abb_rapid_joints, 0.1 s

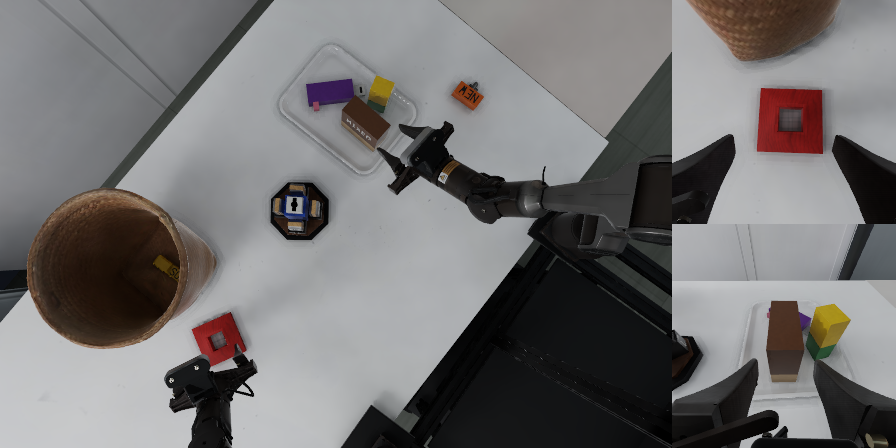R joints 32 99 -31 43 -39 -19, 389 -201 100, 86 -4 -50, -4 -100 0, 58. L joints 18 106 -54 -48 28 82, 389 357 60, 46 -18 -87, -43 -90 -4, 100. Camera 335 44 938, 5 -6 -100, -77 -64 0
T_ROB_R: MoveAbsJ [31.9,99.3,-30.9,43.0,-38.8,-18.7], vmax, fine, tool0;
T_ROB_R: g_MoveTo 57.8;
T_ROB_L: MoveAbsJ [17.9,105.6,-54.4,-48.4,27.9,82.1], vmax, fine, tool0;
T_ROB_L: g_MoveTo 99.6;

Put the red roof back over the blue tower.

T_ROB_L: MoveAbsJ [16.8,108.0,-56.0,-50.7,29.2,84.8], vmax, fine, tool0;
T_ROB_L: g_MoveTo 99.7;
